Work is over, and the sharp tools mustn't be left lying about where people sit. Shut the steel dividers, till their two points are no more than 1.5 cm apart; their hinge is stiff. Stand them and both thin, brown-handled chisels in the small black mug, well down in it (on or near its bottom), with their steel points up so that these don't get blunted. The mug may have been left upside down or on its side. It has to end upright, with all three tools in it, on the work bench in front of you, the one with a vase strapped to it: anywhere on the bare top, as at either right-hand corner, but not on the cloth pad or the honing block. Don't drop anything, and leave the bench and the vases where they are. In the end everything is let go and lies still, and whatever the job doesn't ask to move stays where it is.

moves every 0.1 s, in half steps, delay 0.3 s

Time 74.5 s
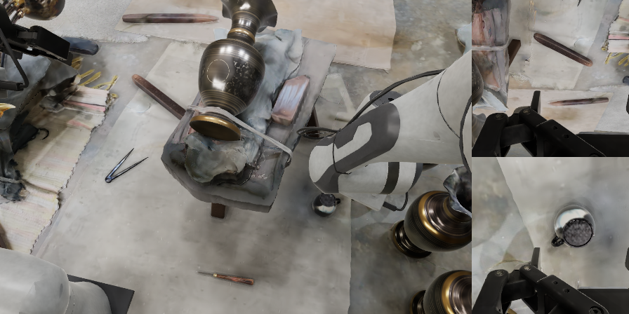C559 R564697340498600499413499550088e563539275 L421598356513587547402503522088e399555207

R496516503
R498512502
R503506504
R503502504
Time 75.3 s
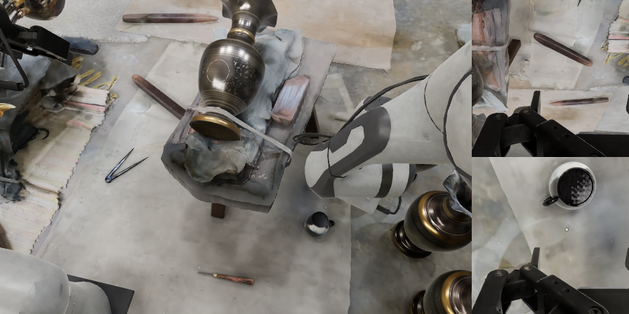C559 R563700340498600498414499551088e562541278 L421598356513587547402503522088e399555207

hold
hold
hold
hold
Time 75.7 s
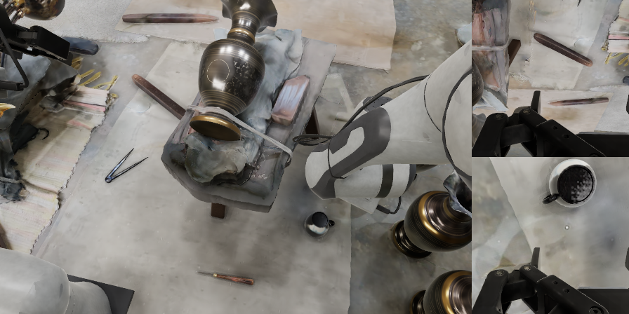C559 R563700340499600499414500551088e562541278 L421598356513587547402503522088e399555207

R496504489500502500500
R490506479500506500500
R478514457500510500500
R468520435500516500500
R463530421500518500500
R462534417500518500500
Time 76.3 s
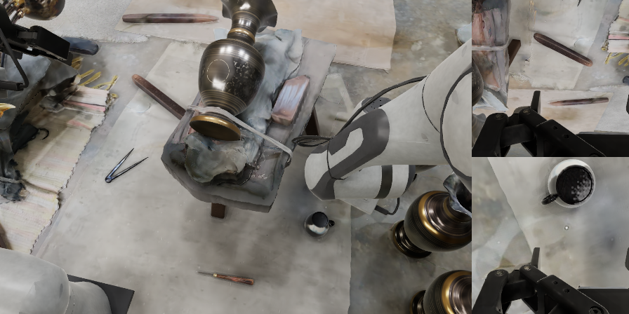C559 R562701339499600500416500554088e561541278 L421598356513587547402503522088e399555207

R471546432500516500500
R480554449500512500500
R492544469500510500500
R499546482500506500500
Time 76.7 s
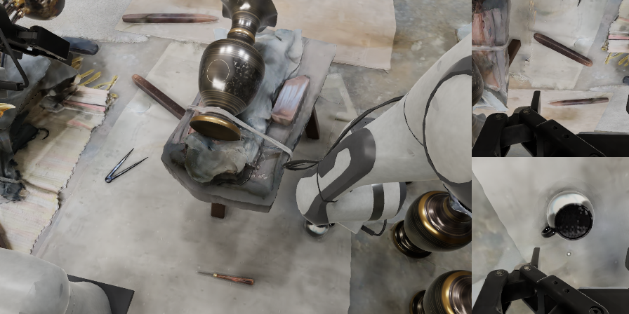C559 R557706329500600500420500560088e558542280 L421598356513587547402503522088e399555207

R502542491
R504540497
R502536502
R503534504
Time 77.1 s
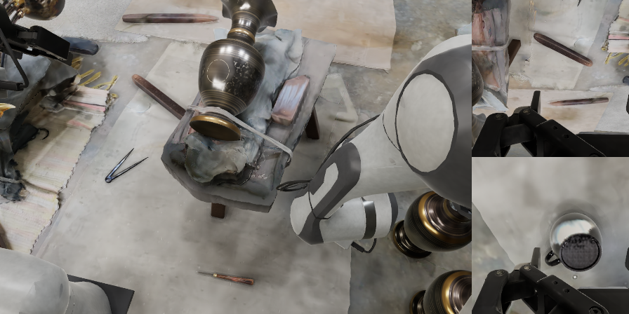C559 R555713325500600500421500562088e556546285 L421598356513587547402503522088e399555207

R501530504
R501526504
R501524504
R501520504
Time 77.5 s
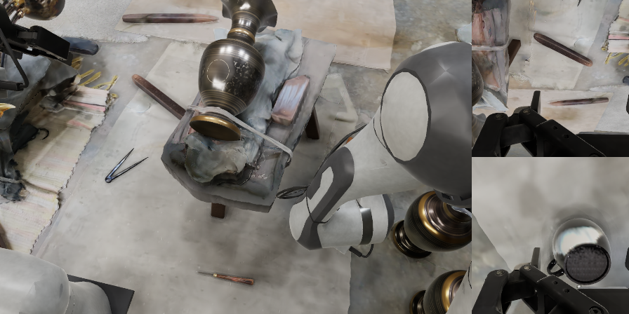C559 R555717325500600500421500562088e556550289 L421598356513587547402503522088e399555207

R501518504
R500516502
R500512502
R500508502
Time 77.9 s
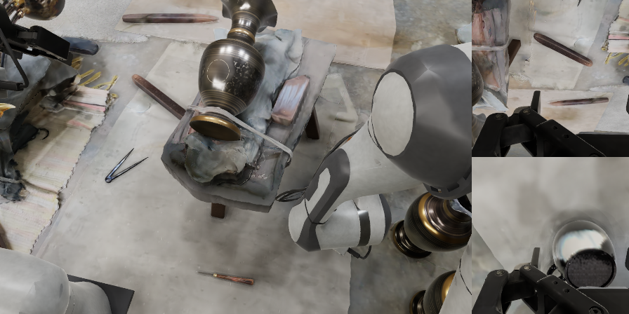C559 R556720325500600500421500562088e556553292 L421598356513587547402503522088e399555207

R500504502
hold
hold
hold
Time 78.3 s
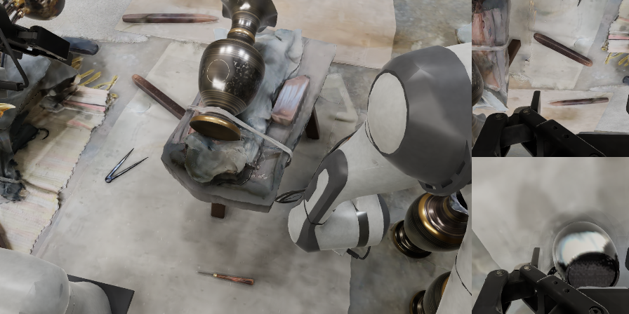C559 R556721325500600500422500562088e556554293 L421598356513587547402503522088e399555207

R496502499
hold
hold
hold
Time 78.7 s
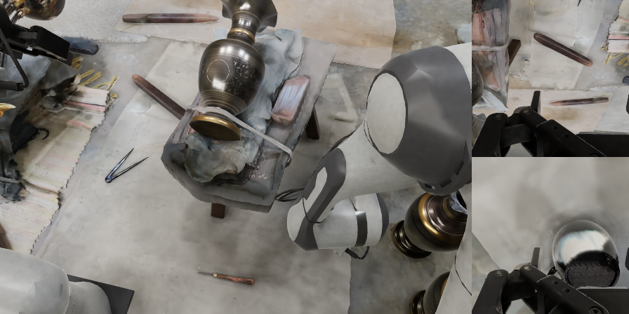C559 R556722325500600500423500564088e556554293 L421598356513587547402503522088e399555207

hold
hold
hold
hold
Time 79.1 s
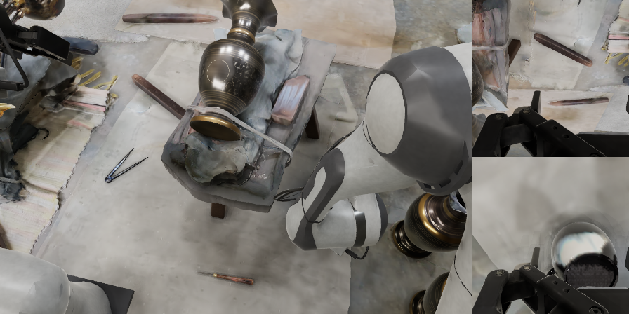C559 R555722325500600500422500563088e556554293 L421598356513587547402503522088e399555207

hold
hold
hold
R500500500500500500460
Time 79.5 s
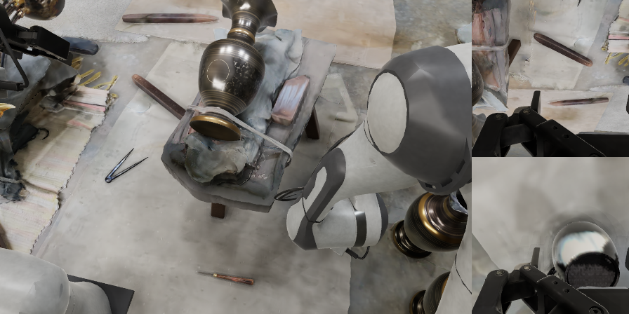C559 R556722325500600500422500563088e556554293 L421598356513587547402503522088e399555207

R500500500500500500460
R500500500500500500460
R500500500500500500460
R500500500500500500460
R500500500500500500460
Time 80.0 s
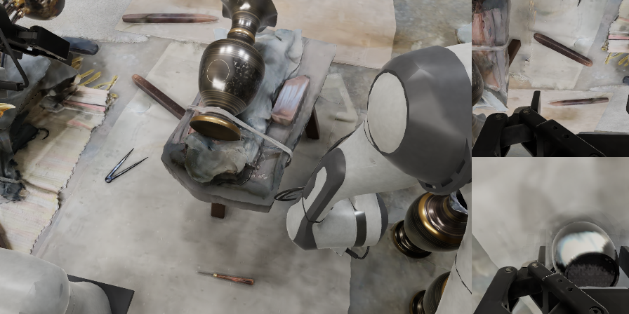C559 R555722325500600500422500563068e556554293 L421598356513587547402503522088e399555207

R500500500500500500460
R500500500500500500460
hold
hold
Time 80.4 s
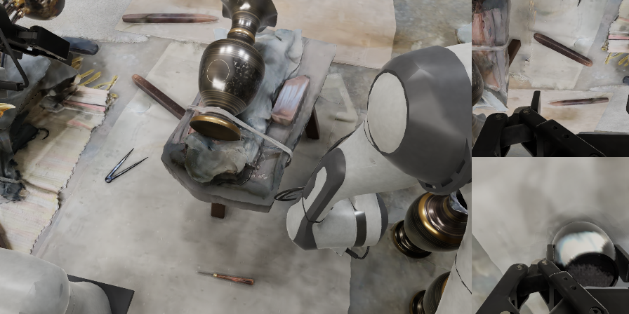C559 R555722325500600500422500563063e556554293 L421598356513587547402503522088e399555207

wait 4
R500492500
R500484500
R502466500 L508502499498498498500
R502450500 L518504499497496494500
R506422497498498502490 L538506497492490489500
R512398490494494503490 L558508493489486484500
R511408484494494503490 L552506495490488488500
R516398479493492505490 L562508493487486486500
R519396472491488508490 L570506491485482483500
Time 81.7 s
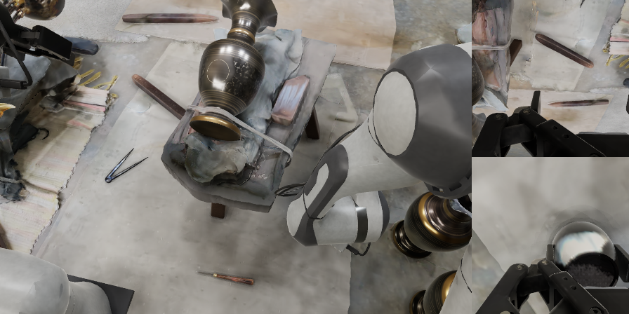C559 R556717327499600500422499562063e557550289 L424599356514588546402506518088e400554208

R521396472491486508490 L575506490484482481500
R526390473492486512490 L581504489483480477500
R523384471492484514490 L585504486481478475500
R519384470493484516490 L587504484481476475500
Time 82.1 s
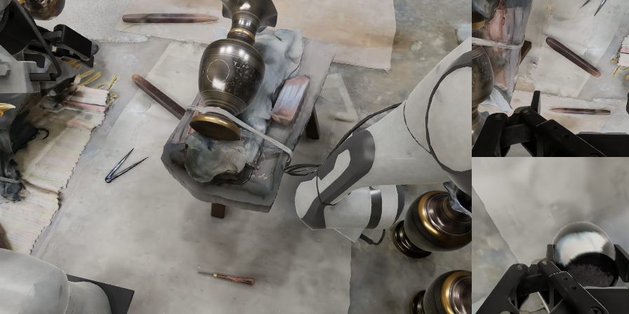C559 R558705327495600496419498559063e562541278 L432601355517589542402514511088e400552210

R513382471493482520490 L586502482481476475500
R507380472496484521490 L586500480479476475500
R502382475496484523490 L583498479481476475500
R490382481501486528490 L583498477479476473500
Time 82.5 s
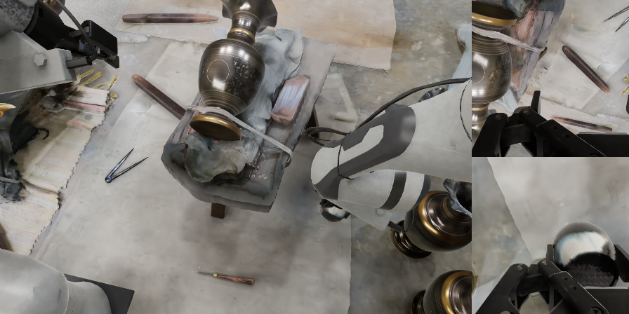C559 R562691326487599491415494552063e564534264 L443603353523590537403526498088e400549212

R483382487504488532490 L582496473479476473500
R480388489504492532490 L577496474481476475500
R474390493506494533490 L576494470481476475500
R466390494509496537490 L577492467479474475500
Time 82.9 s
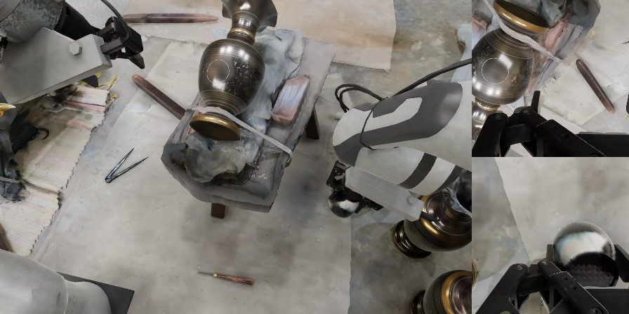C559 R561676323475596488413483546063e562529250 L454603350530590532408537484088e400548214

R467400496510498535490 L571490469482476477500
R461400497513500536490 L569490467479476475500
R455400498513500538490 L569488467477474474500
R457410498512502534490 L561490468478478478500
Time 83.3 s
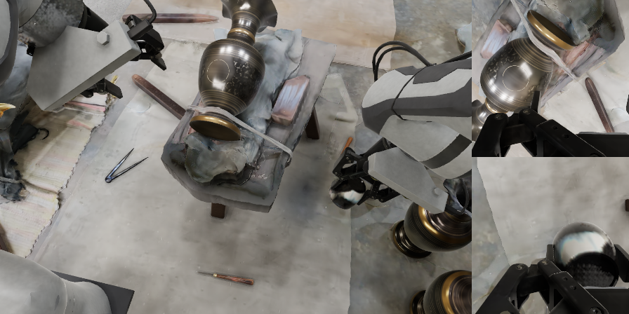C559 R557663323459591490416466543063e560528240 L464603346537588529416545470088e400547215

R453408498515502536490 L563490466476476478500
R447406498517502539490 L566490463473474476500
R453420497514502534490 L557490469476478480500
R447420498517502536490 L559488467474476480500
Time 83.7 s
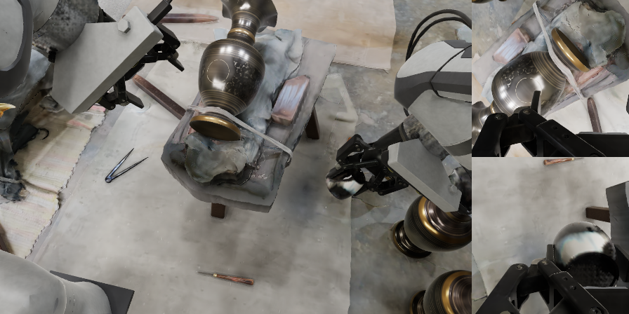C559 R552651324443582496424450541063e559527233 L472603342544586524426550456088e400547215

R438418497520502541490 L561488464470474479500
R448436493516502532490 L550488473476480482500
R445436490517502536490 L553488470472478483500
R437434487519502539490 L557488469468476479500e511494504
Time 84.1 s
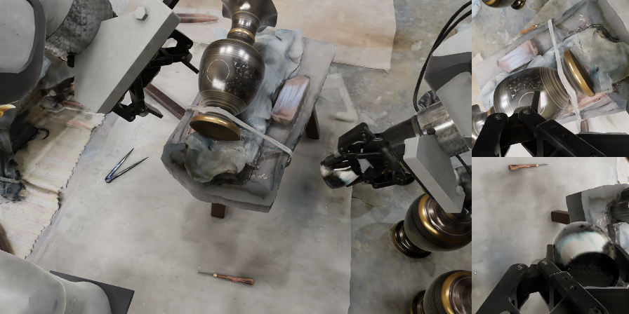C559 R545640325429570503435433537063e559527229 L480602338550584520438551441088e400547215

R428428487523500547490 L565488466463472478500e513492506
R428428487525500548490 L565488466461470479500
R432430486525498548490 L561490468460468481500
R436432485525496548490 L560488471458468481500
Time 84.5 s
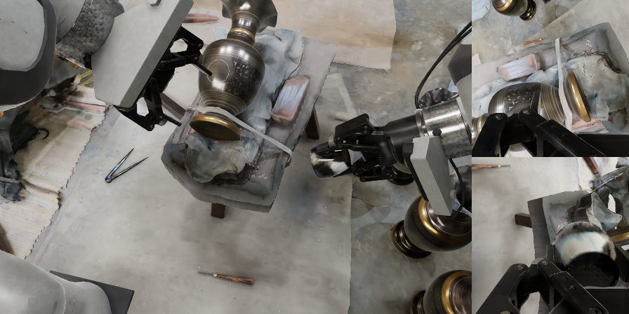C559 R538632326417555509449419530063e560528226 L487601334556581514450547427088e400546216

R443436486526494550490 L558490471456468482500
R451444487525492546490 L556490473458470483500
R464462490517494536490 L543490480467478488500
R470470493514494532490 L539490483472482489500
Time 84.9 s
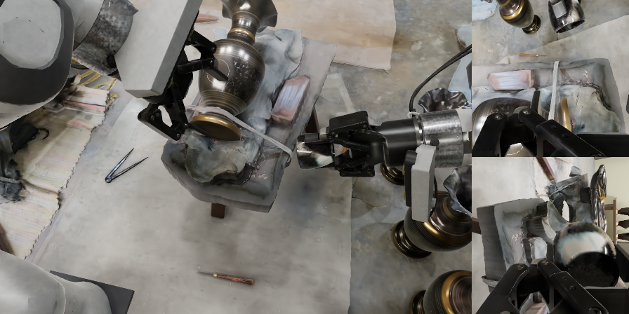C559 R529623325406533513469406516063e561528226 L495601330562578507468534412088e402545217

R473472495512494530490 L538490483473482489500
R475472495511494528490 L536490483476484490500
R481478497508494523490 L530492484482488491500
R484478499508494521490 L528492485484490493500
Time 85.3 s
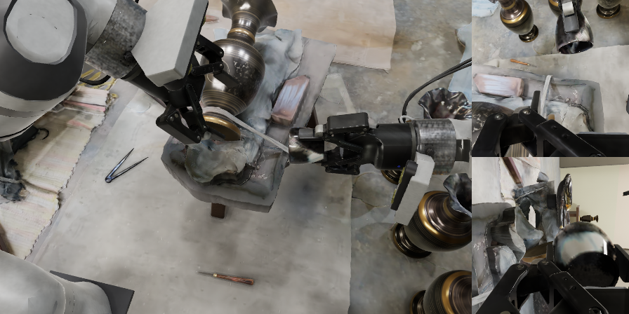C559 R524617324402514512486401505063e563527231 L500600328567574502481520404088e403543219

R484476499506494519490 L528492485484490493500
R484474501506494519490 L528492485484490493500
R486476503506494519490 L528492485484490493500
R486478503505494517490 L524492485487490494500
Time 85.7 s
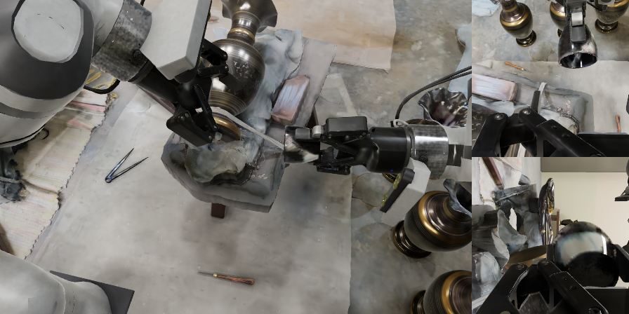C559 R522616324401506511494400500063e565527235 L503600327569572501486514402088e403543220

R491482504503496514490 L520494488491494496500
R492486503500498510490 L515494491495496497500
R496488503499498506490 L513494494
R496488501 L511494494
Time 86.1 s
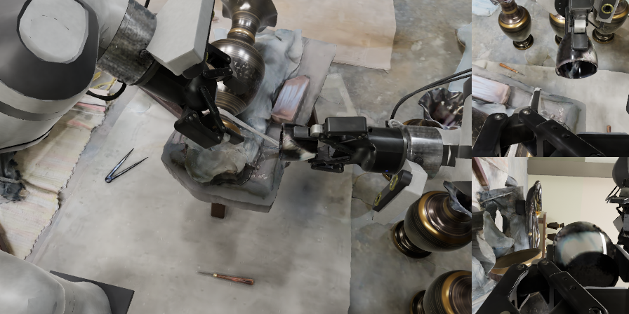C559 R521614324400499509501400496063e565528238 L505600325571571499491508401088e403542220

R496486501 L511494494
R496486501 L509494496
R496490501 L506496499
R498494500 L502496502
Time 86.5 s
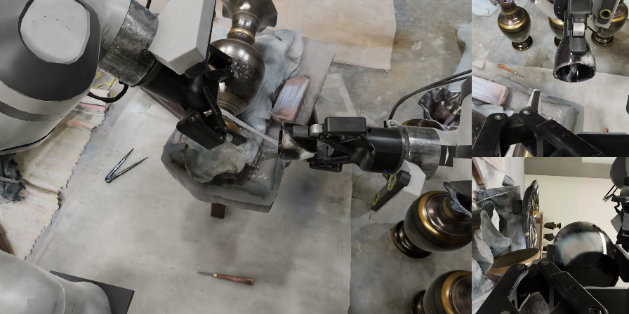C559 R520614324400498509502400496063e566528239 L506600325571570498491507401088e403542220

hold
hold
hold
hold
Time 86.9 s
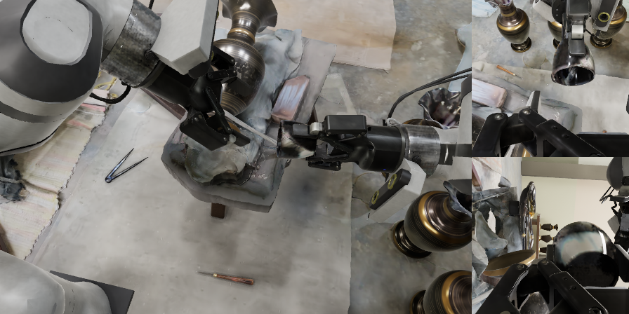C559 R520613324400496508503400495063e566528239 L506599324572570499492507401088e403543220

hold
hold
hold
L508508499
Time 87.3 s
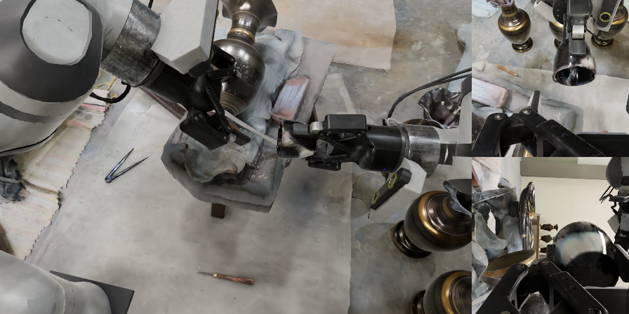C559 R520612324400496508503400497063e566528239 L506599325572570499492507401088e403542220

L514514499
L530528499
L543544500
L551556501
L549558503502502502500
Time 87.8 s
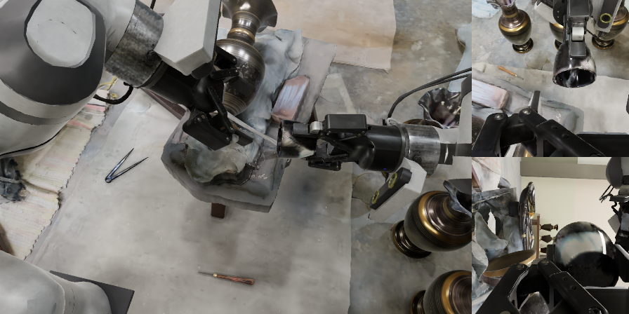C559 R520612324400496508503400497063e566528239 L508600324572569500492508401088e404542221

L540550505
L534542506
L528534507502506500500
L526528507502506500500
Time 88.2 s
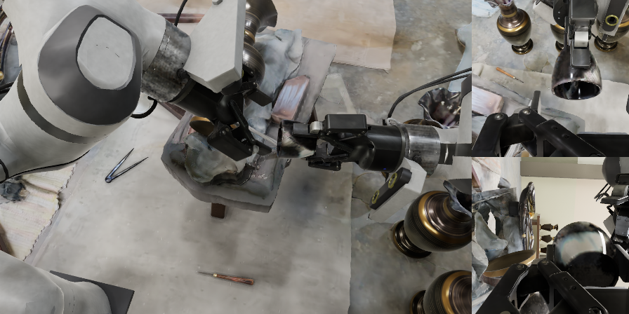C559 R520612324400496508503400497063e566528239 L516607324571570501494507400088e406539225

L523522506502506500500
L521518506
L520516507
L518516507
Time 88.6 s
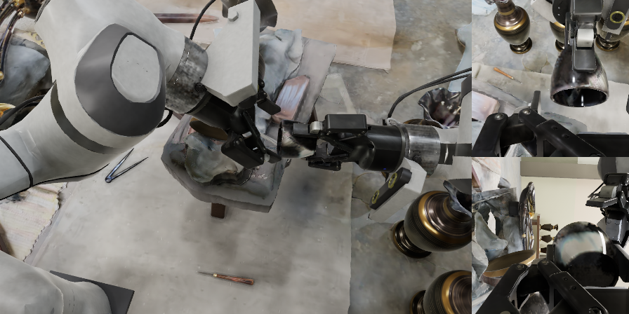C559 R520612324400496508503400497063e566528239 L519612324571570500494507400088e408537229

L518516507
L515514505
L513512506
L509508506
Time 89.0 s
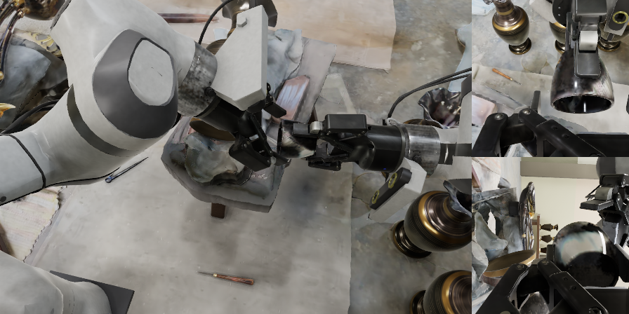C559 R520612324400496508503400497063e566528239 L521613324571570500493507400088e409535231

L505506505
L503504506504504497460
L503502506504504497460
L503502504504504499460
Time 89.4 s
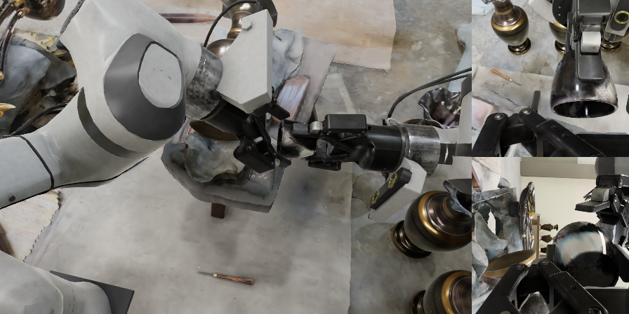C559 R520612324400496508503400497063e566528239 L523614324571570500493507400087e410535233

L501502504502502500460
L500500502500502500460
L500500502500502500460
L500500502500502500460
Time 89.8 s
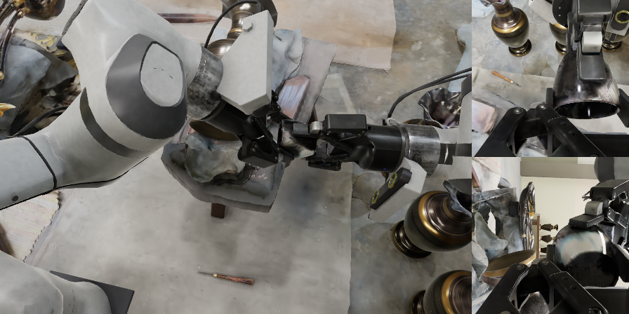C559 R520612324400496508503400497063e566528239 L523615324572570500492508401064e410534234

hold
hold
hold
hold
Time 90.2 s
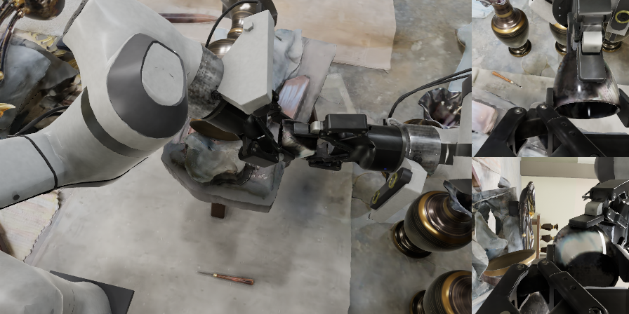C559 R520612324400496509503400497063e566528239 L523615324572570500492508401064e411534234

R496500499
R496500499
R495500497
R495500497
R495500497
R495500497
R498500498
R498500498
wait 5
R498500498500500500523
R498500498500500500523
R498500498500500500523
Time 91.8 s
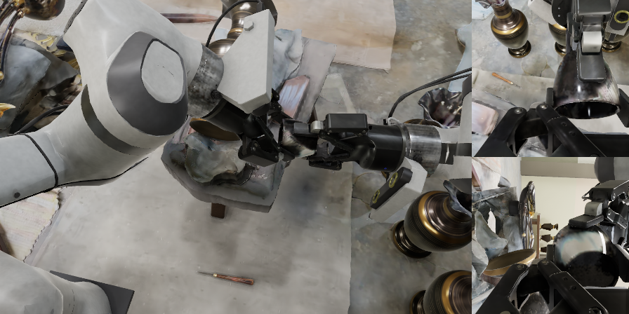C559 R520612324400496509503400497063e566528239 L523615325572570499491508401064e411534234

R502502500500500500517
R509502504500504500508
R513502506 L498496500
R513502506 L498494500
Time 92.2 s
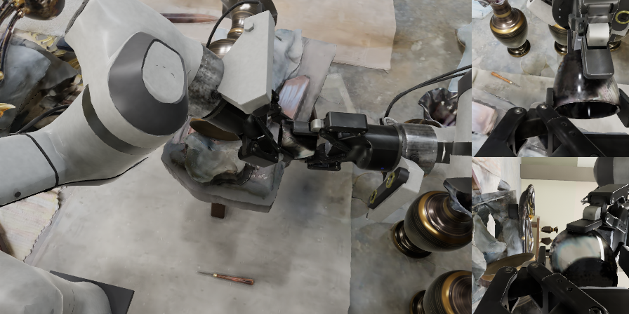C559 R518612323400496506503400496085e566528239 L523615325571570499491508401064e411534235

R511502504 L498494500
R509502502 L500496500
R506502501 L500496500
L500496498
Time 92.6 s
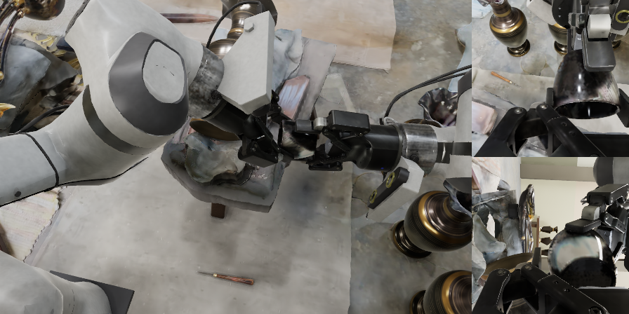C559 R519612324400496508504400496086e566528239 L523615325571570499491508401064e411534235

L500496498
hold
hold
R506502501
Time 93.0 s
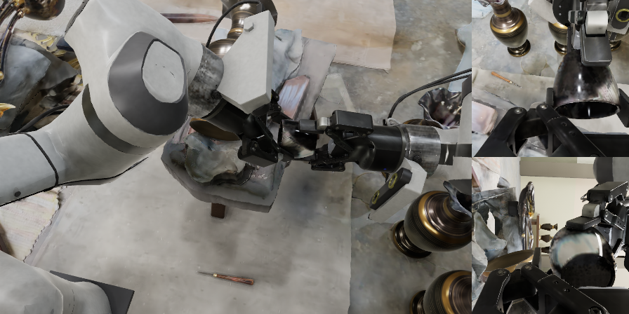C559 R520612324400496509504400497086e566528239 L523615325572570499491508401064e411534235

R516502499
R534504498
R550504495
R571502489 L496504499502500502490
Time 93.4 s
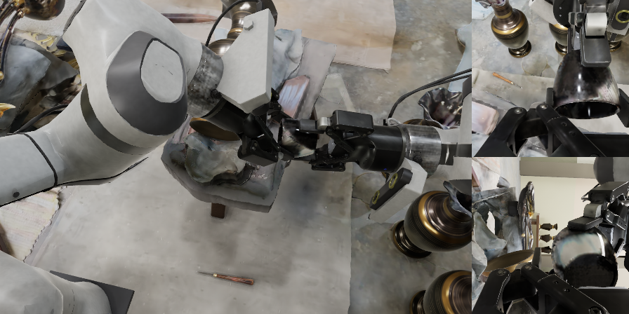C559 R521612324400496509504400497086e566528239 L523614325572570499491508401064e411534234

R587498486502494498500 L494508499505502503490
R596488482505490493500 L490512500509506506490
R598482480506488489500 L486516499514510510490
R578482484506488491500 L486516499514510510490
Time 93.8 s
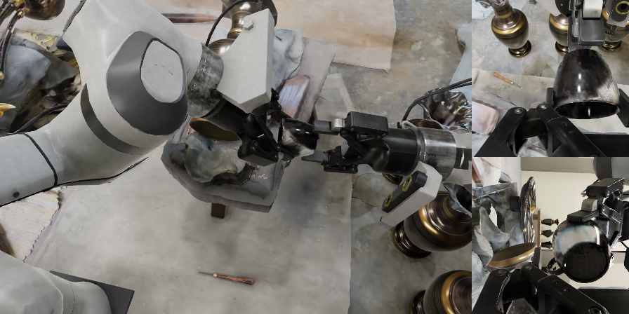C559 R529612323401497512503400497086e567528238 L523614325572570499491508401064e411534234

R575480476503488485500 L484520499517514513490
R575478468503488481500 L482524499521518516490
R569478467502488479500 L484522499521518514490
R576476462500490476500 L484524499522520518490
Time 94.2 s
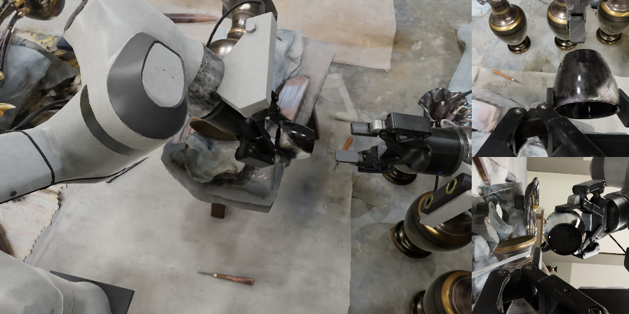C559 R543610320401502510497400493086e569528236 L521616324568574500485513402064e411534234

R580478457497492470500 L483528497524520520490
R578480457495492470500 L483526497524520520490
R581486457492496467500 L487526494525522524490
R588496457490498465500 L487528494527524526490
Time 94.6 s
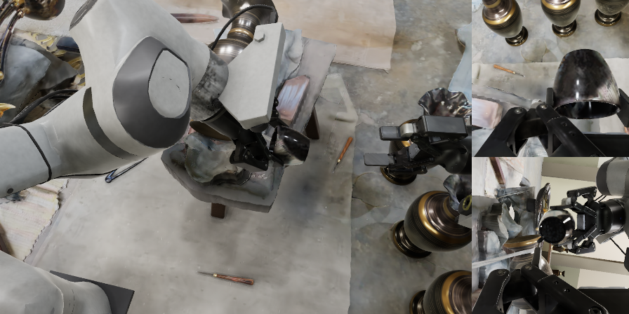C559 R552608316401512508487401491086e568528231 L519619323561579501477519404064e411535233

R577502464488498470500 L489524498522522522490
R576510470487500472500 L491524496525522524490
R575518476487502472500 L491526498525526528490
R566520484487502474500 L495526495528528531490
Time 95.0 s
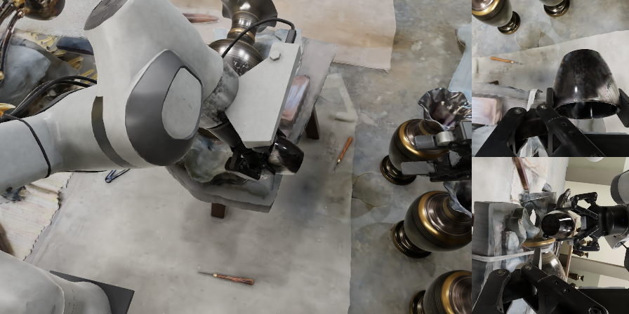C559 R563606310404527509473404493086e566528224 L517623322551586503465525410064e413535231

R557518489488500478500 L497526494529530533490
R539512493491498483500 L499522494530530533490
R528510497492498487500 L499522494530530533490
R520508498494498491500 L499518496530530533490
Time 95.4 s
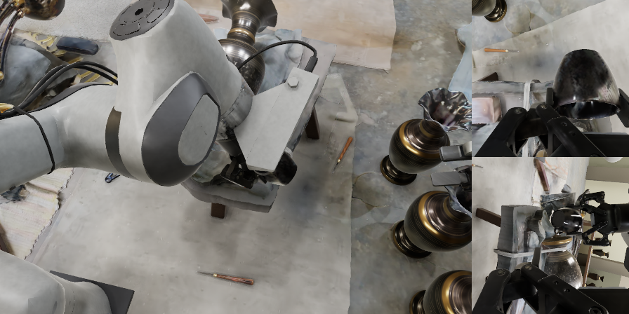C559 R572607306408537510463407498086e565528221 L515628320538592508449528419064e415536229

R518508499495498493500 L499516496530528533490
R516508499495496493500 L500512500530528531490
R516508499495496493500 L500510500532530531490
R514506499495498495500 L500508502532530531490
